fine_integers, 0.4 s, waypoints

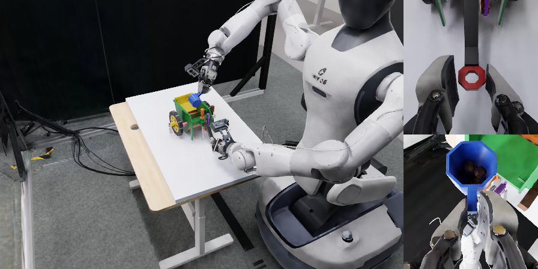R 374 -423 221, 61 43 -67, -71 -8 -70, 9. L 389 -236 80, 7 -93 -36, -100 -8 0, 27. Camera 880 695 971, -32 -71 -63, -91 41 0
37405,-42266,22070,-18390,14131,-3046,887,38948,-23586,7995,15448,-14229,10591,2742

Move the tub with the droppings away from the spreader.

37503,-43809,21278,-15447,14415,-1500,0,38927,-23587,7988,15447,-14230,10591,0
